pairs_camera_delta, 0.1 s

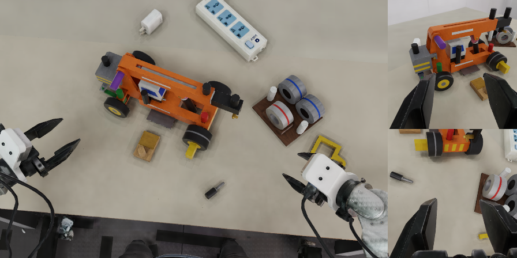R 181 69 821, -58 -34 74, 57 -82 6, 41. L -225 7 813, 73 -55 40, 67 71 -23, 47. Camera 935, 0 -32 -95

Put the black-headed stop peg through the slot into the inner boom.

R: position x=+38 y=-17 z=-17 rotation rx=+6.5 ry=-12.6 rz=+13.0 grip=+6 | L: position x=+0 y=+0 z=+0 grip=+1
